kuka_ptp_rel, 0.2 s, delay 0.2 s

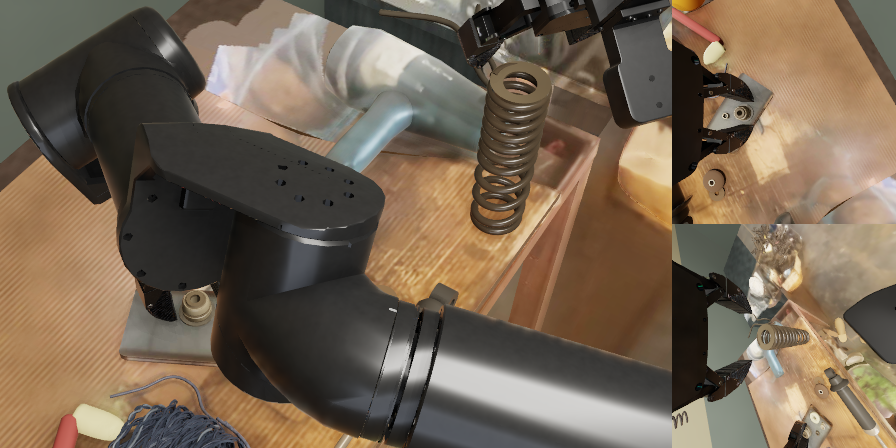R joints -144 -37 114 -149 -13 50 83, 346 -148 239, 40 -31 -86, 61 79 0, 87. L joints -104 19 -114 -58 128 72 19, 532 135 31, 7 -4 -100, -49 -87 0, 44. Camera 83 561 885, 35 -53 -78, -84 -55 0

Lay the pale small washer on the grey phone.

R: GRIP(88.0)
L: PTP_REL {A1 -2.97, A2 -0.56, A3 0.10, A4 1.50, A5 2.01, A6 3.28, A7 0.23}
L: GRIP(44.6)
